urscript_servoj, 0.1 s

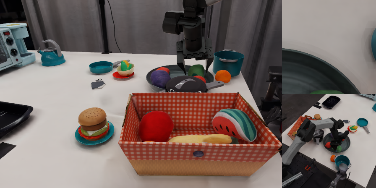R joints -12 143 119 -61 32 65, 458 -152 49, -4 -54 -84, -97 -17 16, 74. Camera 379 531 318, 37 -80 -48, -92 -39 -5
servoj([-0.2019, 2.5002, 2.0705, -1.0661, 0.5625, 1.1269])
rq_move(0)

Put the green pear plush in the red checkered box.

servoj([-0.2019, 2.5003, 2.0705, -1.0649, 0.5625, 1.1227])
rq_move(1)
